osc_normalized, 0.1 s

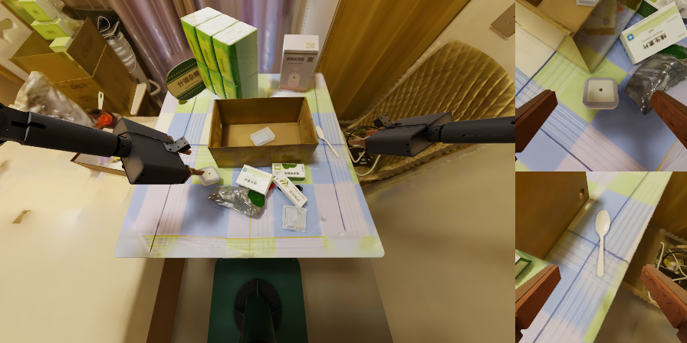R 621 -324 134, 54 31 -78, 50 -87 0, 62. L 533 176 144, 27 -41 -87, -81 -59 3, 72. Base. Head 0 66. Camera 347 -1 494, 41 0 -91, 0 -100 0

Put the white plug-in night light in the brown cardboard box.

[0.000, 0.000, 0.000, 0.000, 0.000, 0.000, -0.72, -0.004, 0.006, -0.035, 0.000, 0.000, 0.000, -1.00, 0.000, 0.000, 0.000, 0.000, 0.000]
